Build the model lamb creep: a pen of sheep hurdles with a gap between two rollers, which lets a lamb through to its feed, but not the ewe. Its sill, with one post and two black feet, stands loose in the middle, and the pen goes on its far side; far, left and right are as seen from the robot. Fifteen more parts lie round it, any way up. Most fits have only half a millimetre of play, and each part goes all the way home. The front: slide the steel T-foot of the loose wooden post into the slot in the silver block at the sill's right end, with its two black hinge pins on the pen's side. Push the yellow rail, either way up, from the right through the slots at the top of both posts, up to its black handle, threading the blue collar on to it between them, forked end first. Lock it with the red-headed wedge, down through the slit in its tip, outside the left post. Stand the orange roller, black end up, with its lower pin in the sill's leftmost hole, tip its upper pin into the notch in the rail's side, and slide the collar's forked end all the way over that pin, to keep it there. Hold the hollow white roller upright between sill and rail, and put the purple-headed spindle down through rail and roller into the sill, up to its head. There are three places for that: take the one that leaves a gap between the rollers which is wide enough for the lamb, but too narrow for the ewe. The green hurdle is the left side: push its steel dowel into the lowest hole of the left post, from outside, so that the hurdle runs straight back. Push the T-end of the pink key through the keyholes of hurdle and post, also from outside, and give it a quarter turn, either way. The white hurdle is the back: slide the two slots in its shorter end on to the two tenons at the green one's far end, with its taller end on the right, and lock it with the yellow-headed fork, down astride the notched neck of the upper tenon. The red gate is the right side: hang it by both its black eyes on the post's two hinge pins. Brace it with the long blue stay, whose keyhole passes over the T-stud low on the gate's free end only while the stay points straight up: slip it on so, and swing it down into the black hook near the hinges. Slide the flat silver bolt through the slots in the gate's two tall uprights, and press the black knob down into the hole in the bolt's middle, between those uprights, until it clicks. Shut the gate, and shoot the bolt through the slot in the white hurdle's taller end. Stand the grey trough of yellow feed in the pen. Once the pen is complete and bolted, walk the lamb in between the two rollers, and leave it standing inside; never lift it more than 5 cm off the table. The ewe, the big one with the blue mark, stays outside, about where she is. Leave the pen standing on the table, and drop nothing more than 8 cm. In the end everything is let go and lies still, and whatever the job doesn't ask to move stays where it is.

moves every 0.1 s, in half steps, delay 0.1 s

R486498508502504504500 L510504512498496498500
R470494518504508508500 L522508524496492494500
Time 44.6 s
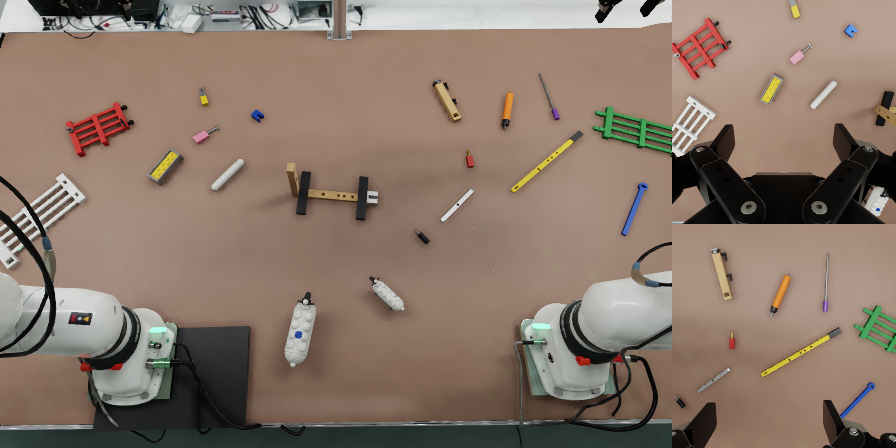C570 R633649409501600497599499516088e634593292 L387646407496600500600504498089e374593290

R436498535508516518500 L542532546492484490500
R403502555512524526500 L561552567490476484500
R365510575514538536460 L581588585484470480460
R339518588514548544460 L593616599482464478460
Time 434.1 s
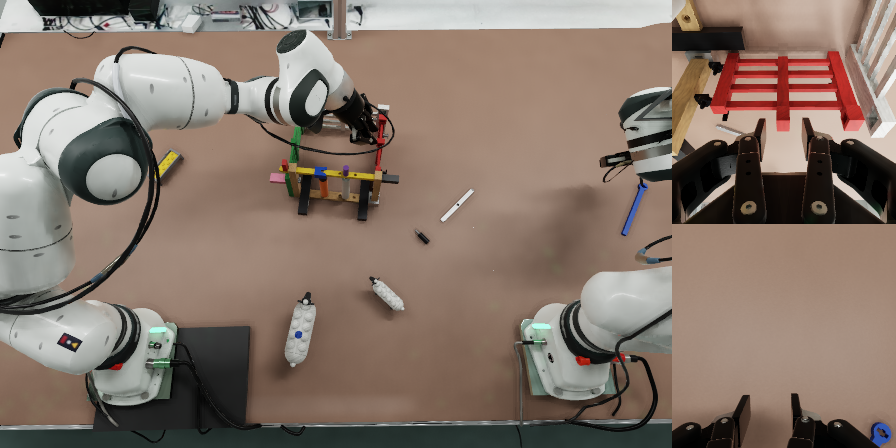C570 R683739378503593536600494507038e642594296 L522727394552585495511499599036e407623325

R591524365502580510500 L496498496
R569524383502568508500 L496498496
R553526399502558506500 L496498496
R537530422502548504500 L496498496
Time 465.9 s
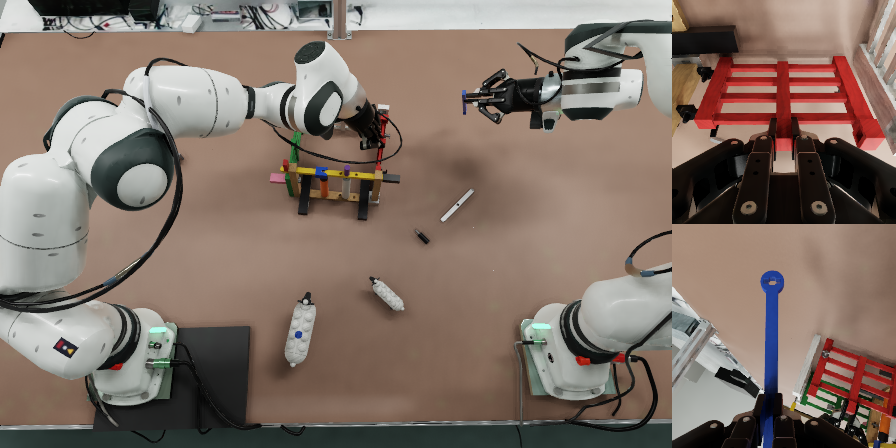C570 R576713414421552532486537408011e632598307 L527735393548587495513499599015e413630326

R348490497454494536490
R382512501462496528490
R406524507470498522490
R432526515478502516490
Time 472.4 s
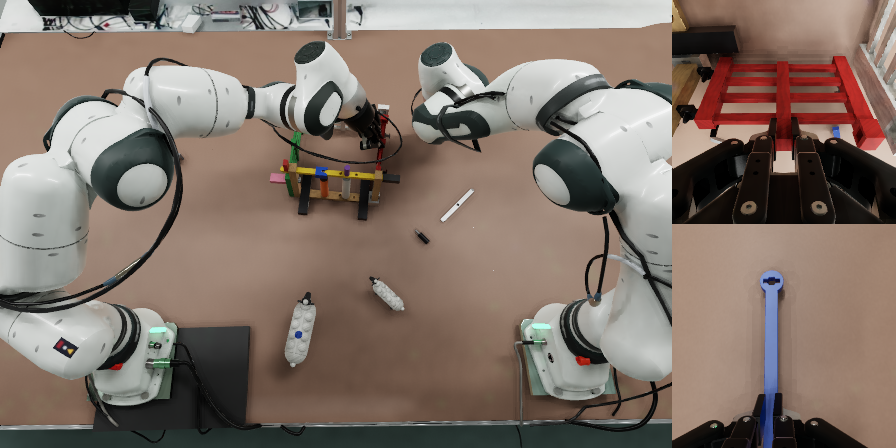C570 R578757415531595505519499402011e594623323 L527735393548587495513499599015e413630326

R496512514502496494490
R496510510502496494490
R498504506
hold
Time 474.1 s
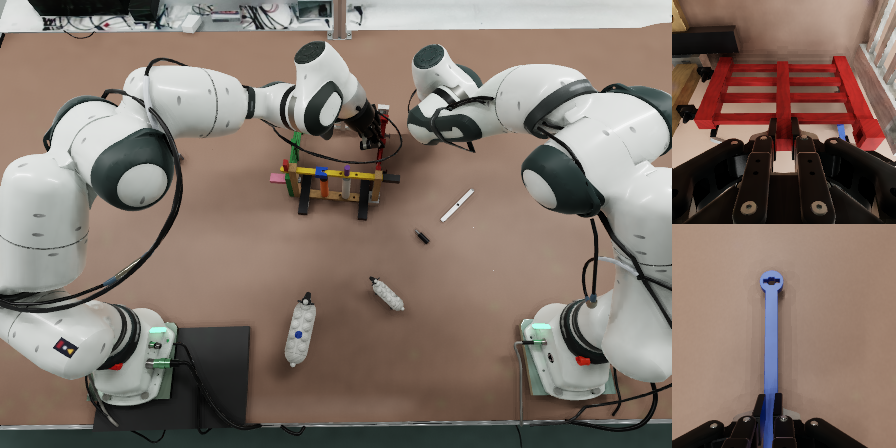C570 R577759418534594507521500402011e592626324 L527735393548587495513499599015e413630326

R502502494
R500502496
hold
hold
hold
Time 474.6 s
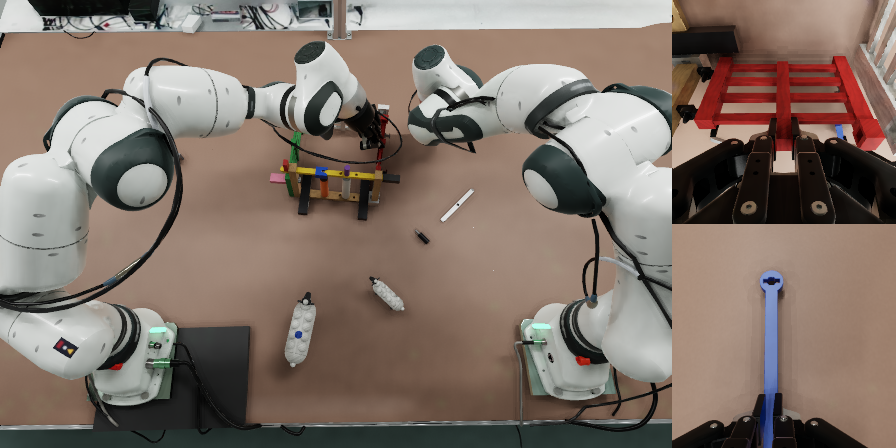C570 R578759417534594507521500402011e592626323 L527735393548587495513499599015e413630326

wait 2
R500504502
R500506502
R498508502
R498510502
R498510504500500500514
R498512504500500500513
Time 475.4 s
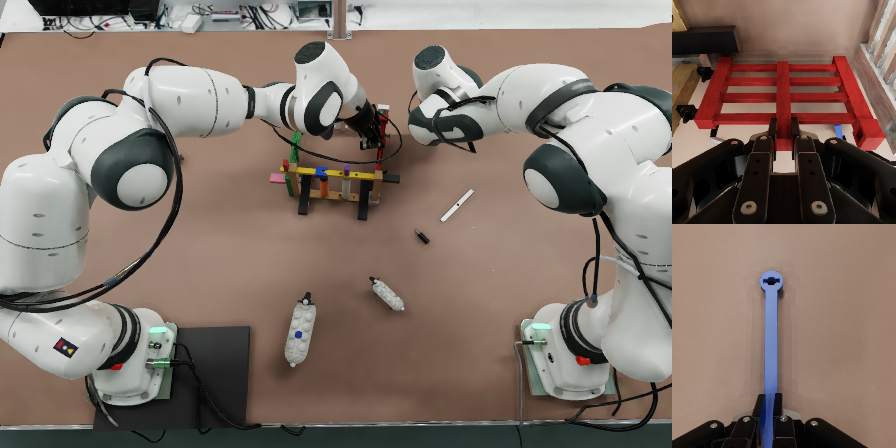C570 R578759417534594506520499402011e592625323 L527735393548587495513499599015e413630326

R498512506500500500513
R500510506502500500506
R500510506
R498510506
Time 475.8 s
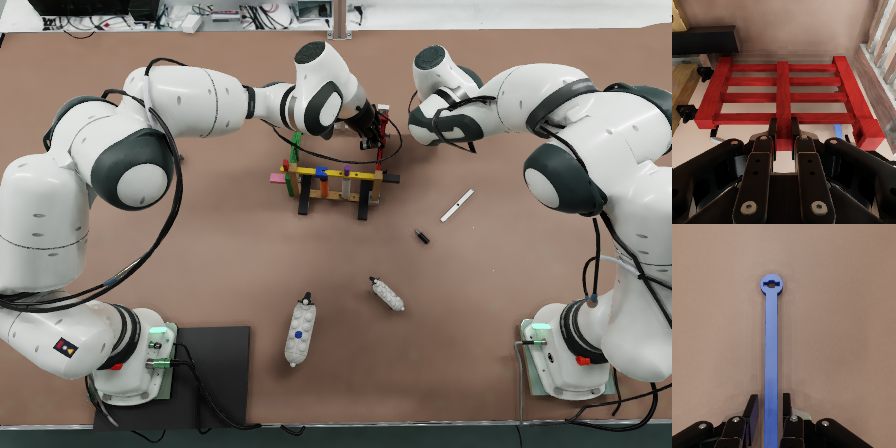C570 R578759417533594506520499402024e592626324 L527735393548587495513499599015e413630326

R498510506
R498512506
R498512506
R500512504
R500510504
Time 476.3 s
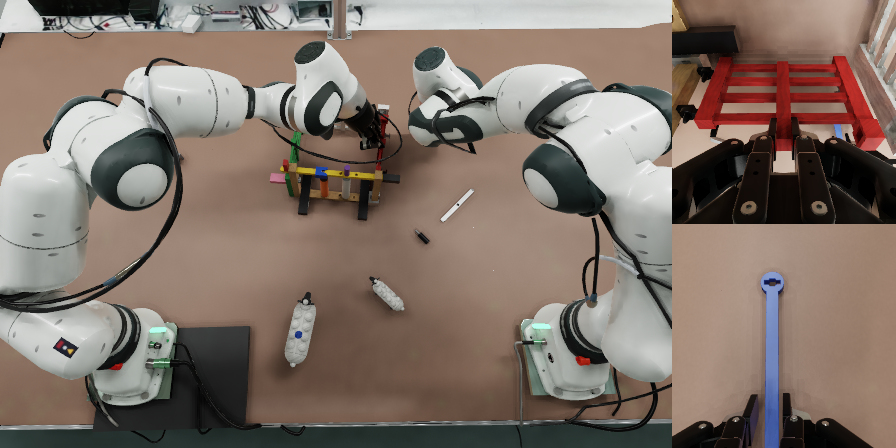C570 R578760417533594507520500402024e592626324 L527735393548587495513499599015e413630326

R500506504
R498500504
R498498504
R498496506
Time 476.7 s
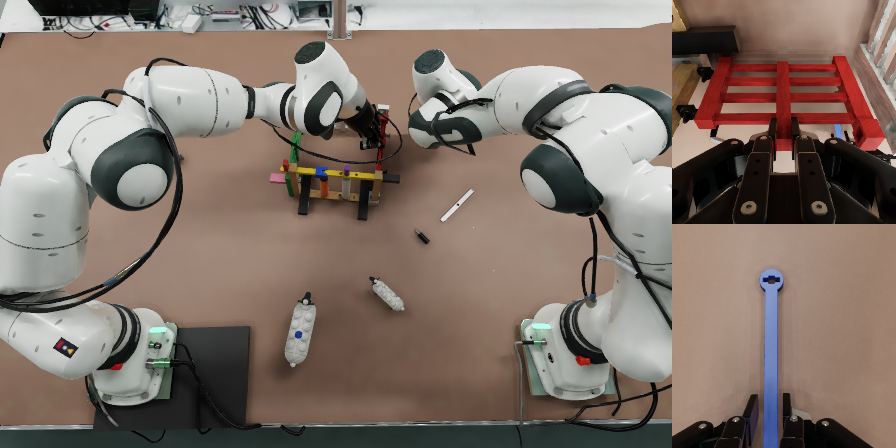C570 R578762417533594507520500402024e591627324 L527735393548587495513499599015e413630326

R498496506
R498496504
R498498504
R500498504
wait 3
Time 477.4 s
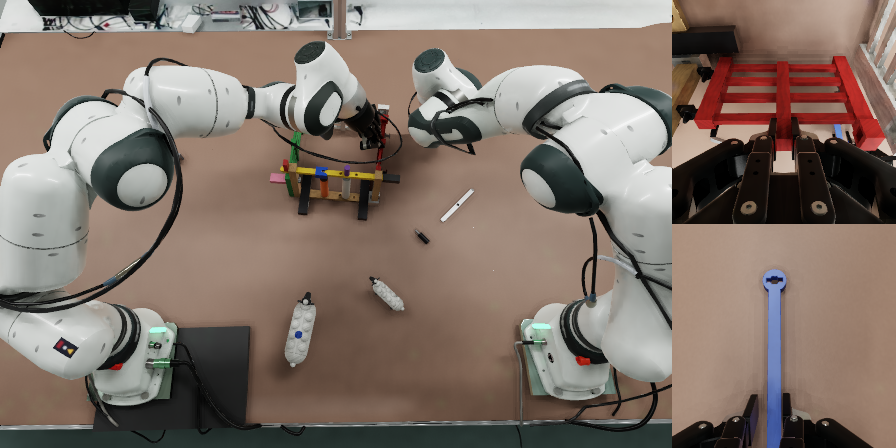C570 R577761418533594507520501402024e591627324 L527735393548587495513499599015e413630326

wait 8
R500500496
R500500494
R500500494
R500500492
R500500494498500502476
R500500494498500502476
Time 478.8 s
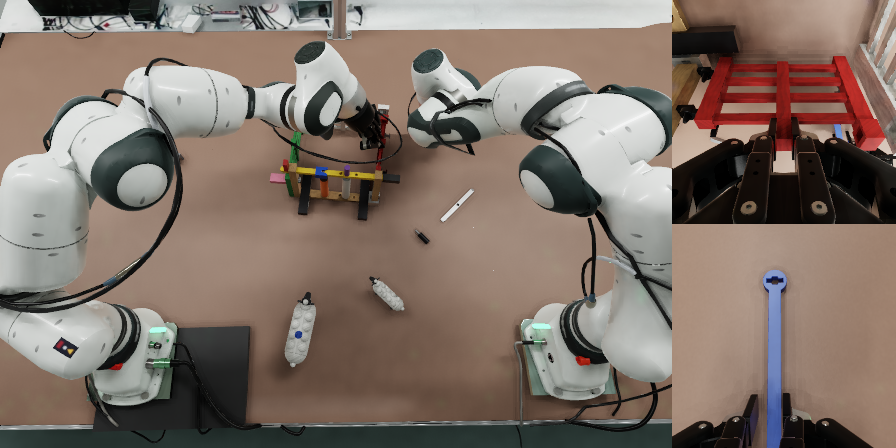C570 R577761417534594507521500402024e591627324 L527735393548587495513499599015e413630326

R502500494498502502476
R500500494498500502489
R500500494498500502489
R500500494498500502489
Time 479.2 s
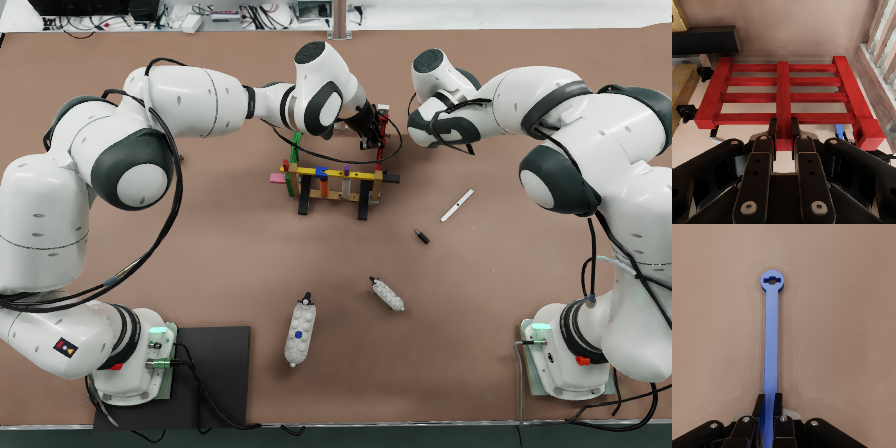C570 R578761417534594507520500402011e591627324 L527735393548587495513499599015e413630326

R500500494
R500500494
R500500494
R500500494
R502500496
R502500496
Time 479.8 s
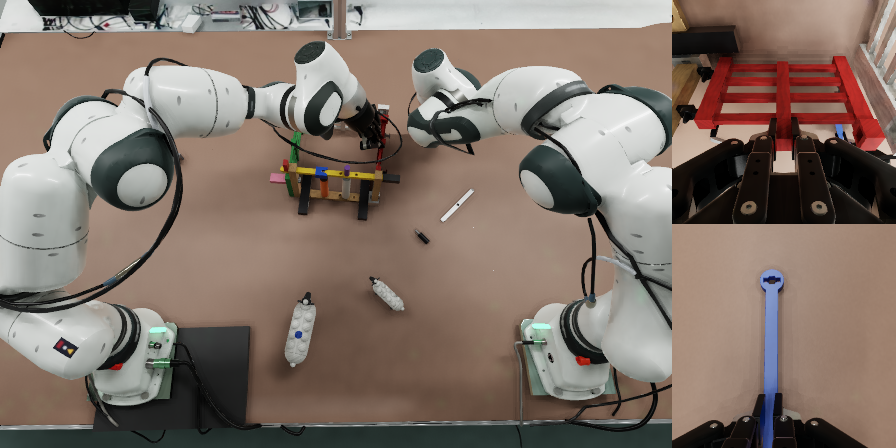C570 R577761417533594507520500402011e591627324 L527735393548587495513499599015e413630326

R502500496
R502500496
R502500496
hold
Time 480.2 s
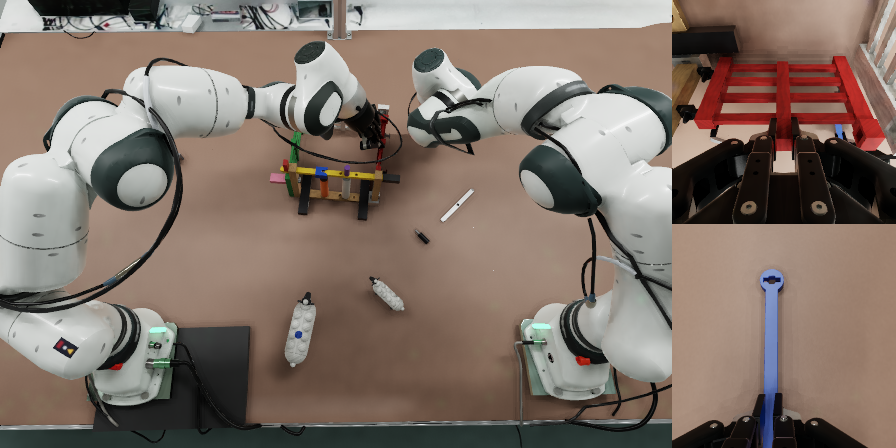C570 R577761417533594507520500402011e591627324 L527735393548587495513499599015e413630326

hold
hold
hold
hold
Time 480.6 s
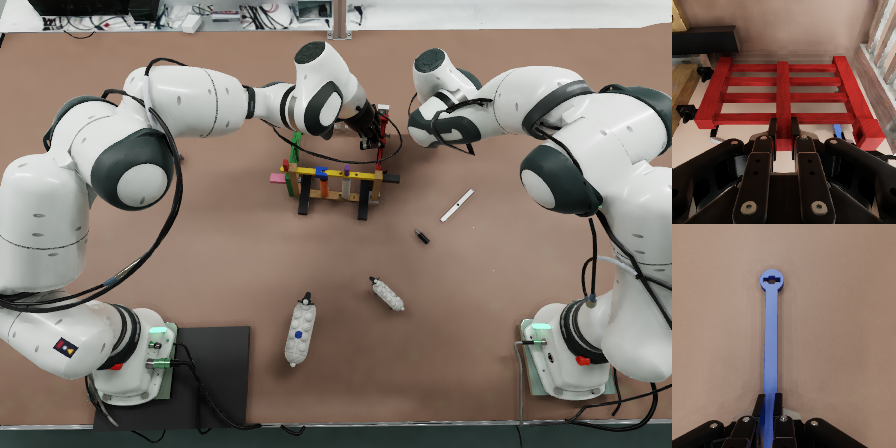C570 R578761416533594506520499402011e591626324 L527735393548587495513499599015e413630326

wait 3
R498482502
R498464502
R486432500504502512490
R476404498506504522490
R462396490508508544490
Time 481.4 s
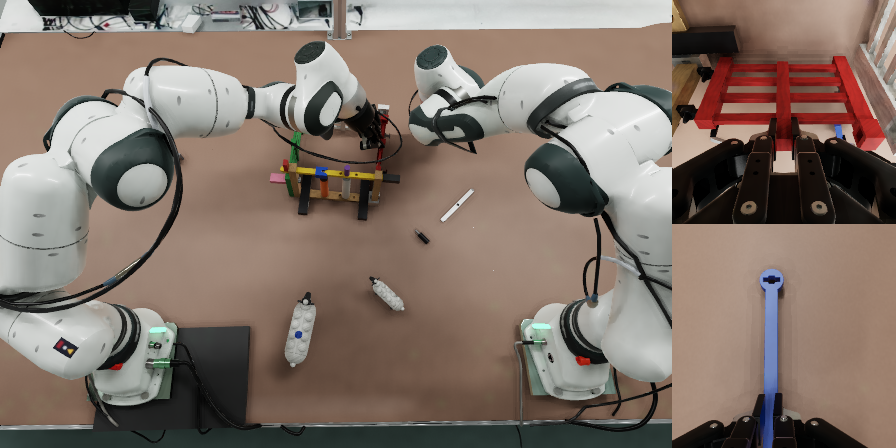C570 R577758417531595507520500402011e593624323 L527735393548587495513499599015e413630326

R452398486509510562490
R452410482511512574490
R456416482511514578490
R462426482509514576490
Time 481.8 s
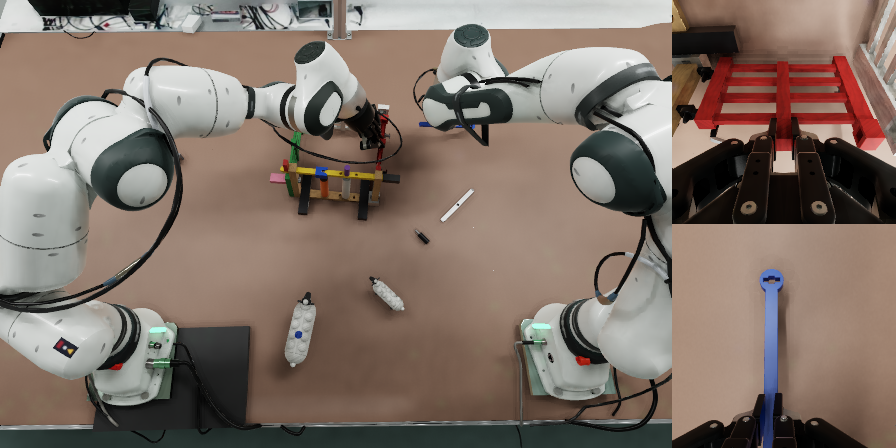C570 R568744416500600509513509401011e604612318 L527735393548587495513499599015e413630326

R464432484505512570490
R468440488503512562490
R468446494503510558490
R466450498501510556490
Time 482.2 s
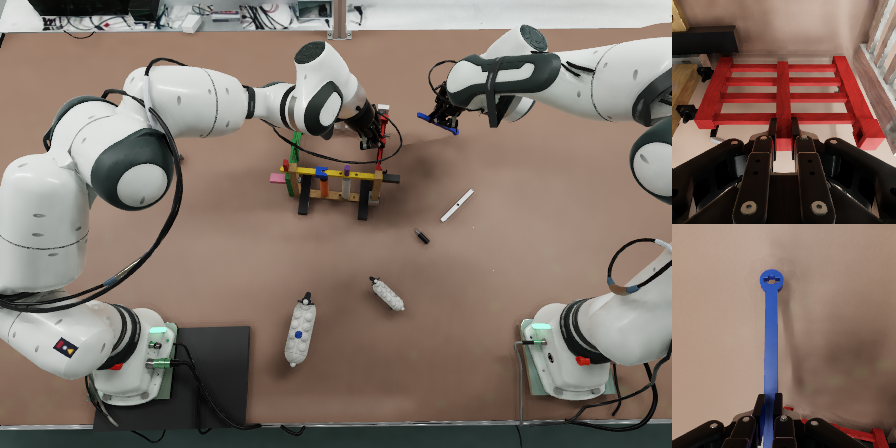C570 R562734412462592512501514401011e616605315 L527735393548587495513499599015e413630326

R464452498499510556490
R458450496497508560490
R454444494495506564490
R450442496493504568490
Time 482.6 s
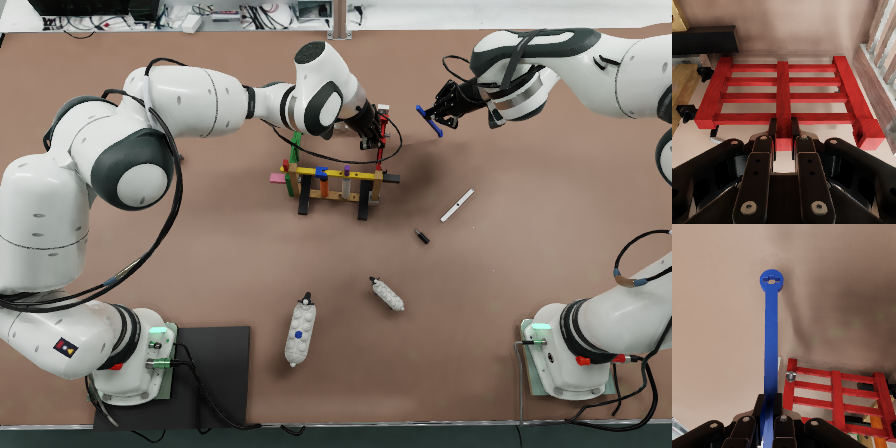C570 R556728411437576515492513401011e623603315 L527735393548587495513499599015e413630326

R448442496491504572490
R444456499491504570490
R440474501491504566490
R444498507494502548490
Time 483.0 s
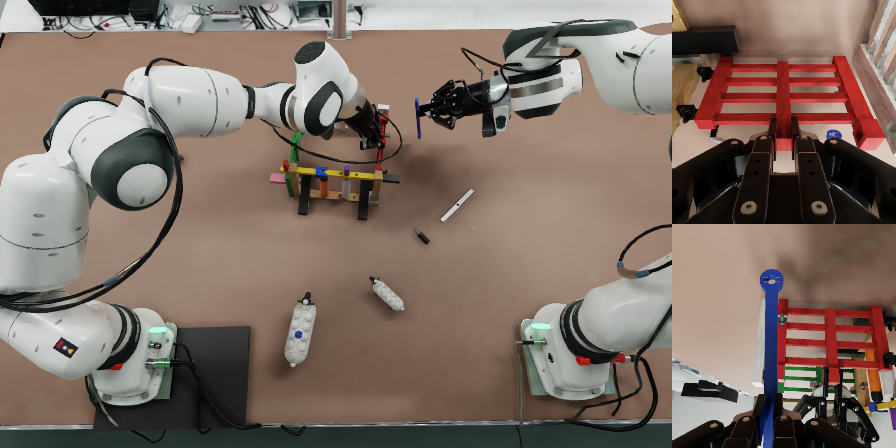C570 R549719408415551515486506401011e627604317 L527735393548587495513499599015e413630326

R448516514496500532490
R456520520496500518490
R460512528498500512490
R466506532500502508490
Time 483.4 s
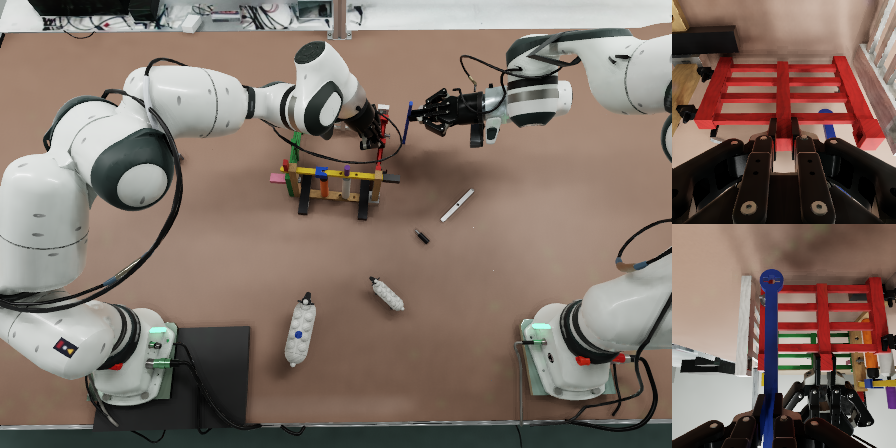C570 R544721406409538513486501401011e629607322 L527735393548587495513499599015e413630326

R472504532500502508490
R478506530500502506490
R482506528
R484506528
